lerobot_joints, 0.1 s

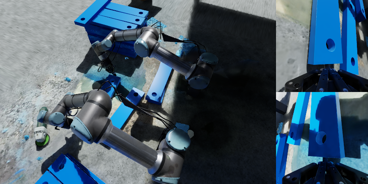R joints 89 -14 39 -75 -80 83, 681 -140 39, -62 19 -76, 78 9 -62, 0. L joints 94 -26 64 -91 -108 -94, 614 392 41, -56 -34 -76, -78 -11 62, 0. Camera 57 624 1212, 25 -49 -83, -89 -46 0
{"right_j1.pos": 88.8, "right_j2.pos": -14.3, "right_j3.pos": 38.5, "right_j4.pos": -74.5, "right_j5.pos": -79.9, "right_j6.pos": 83.5, "right_grip.pos": 0, "left_j1.pos": 93.6, "left_j2.pos": -25.7, "left_j3.pos": 64.0, "left_j4.pos": -91.3, "left_j5.pos": -107.9, "left_j6.pos": -93.8, "left_grip.pos": 0}

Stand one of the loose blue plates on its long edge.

{"right_j1.pos": 88.9, "right_j2.pos": -17.1, "right_j3.pos": 41.4, "right_j4.pos": -75.4, "right_j5.pos": -79.4, "right_j6.pos": 83.1, "right_grip.pos": 0, "left_j1.pos": 92.7, "left_j2.pos": -28.0, "left_j3.pos": 65.7, "left_j4.pos": -91.7, "left_j5.pos": -108.7, "left_j6.pos": -93.8, "left_grip.pos": 0}
